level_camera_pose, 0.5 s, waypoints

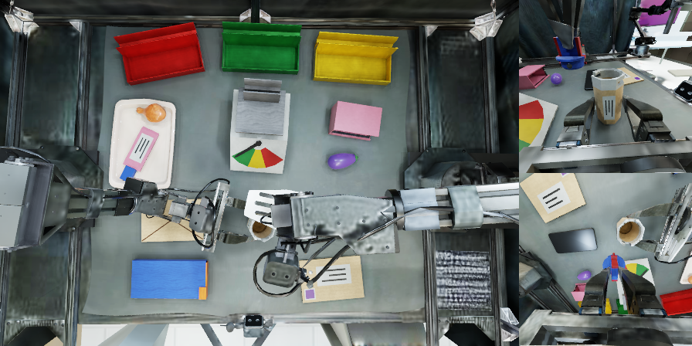R 62 553 -21, 2 100 0, -97 2 22, 12. L 5 653 -73, 96 14 -25, -25 -3 -97, 52. Camera 705, 2 100 7, 100 -2 0
R516638245502600500403502522012 L501663232596514475475497403052

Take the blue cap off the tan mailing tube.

R519651248500600500402500522000 L501663232596514474475497403040
